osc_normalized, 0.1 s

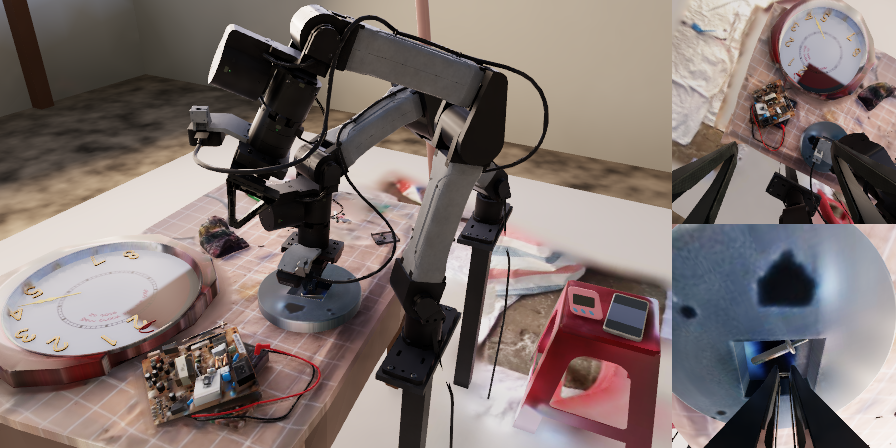R 233 197 22, 4 8 -100, 99 14 5, 14. L 222 394 296, 41 20 -89, 47 -88 2, 98. Camera -200 939 644, 39 -77 -50, -89 -45 -1

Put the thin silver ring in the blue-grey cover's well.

[0.000, 0.000, 0.000, 0.007, 0.003, 0.006, 0.46, 0.000, 0.000, 0.000, 0.000, 0.000, 0.000, -1.00]
